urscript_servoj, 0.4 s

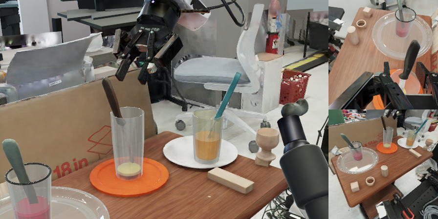R joints -22 46 5 -68 35 85 53, 657 -37 211, -20 72 -66, 97 26 -2, 44. Camera 72 489 434, 65 -68 -35, -72 -69 0
servoj([-0.3823, 0.8094, 0.0957, -1.1803, 0.6053, 1.4833, 0.9200])
rq_move(126)

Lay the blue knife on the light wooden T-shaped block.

servoj([-0.3472, 0.9622, 0.0944, -0.8620, 0.4168, 1.2378, 0.7678])
